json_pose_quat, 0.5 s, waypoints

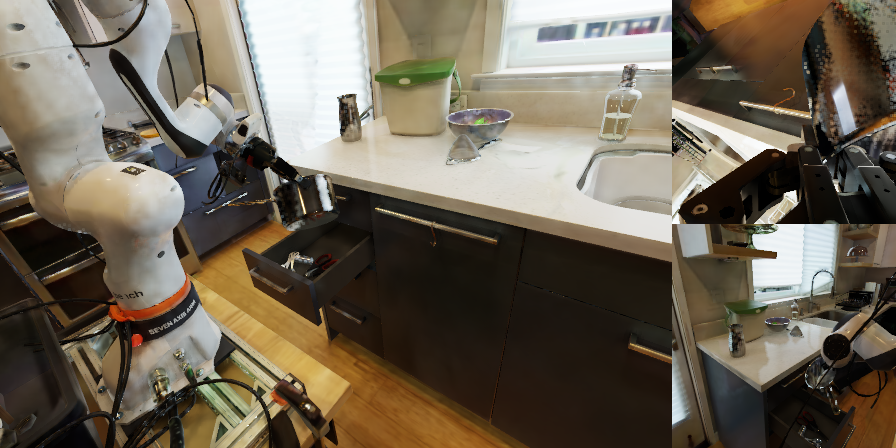R 417 39 46, 28 -77 -58, 55 62 -56, 8. Camera -94 -567 377, 61 61 -51, 65 -75 -14
{"arm": {"position": [0.417, 0.039, 0.046], "rotation": [0.252, 0.204, 0.865, -0.384], "gripper": 0.008}}

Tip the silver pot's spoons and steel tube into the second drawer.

{"arm": {"position": [0.433, -0.055, 0.155], "rotation": [0.308, 0.463, 0.800, -0.226], "gripper": 0.000}}
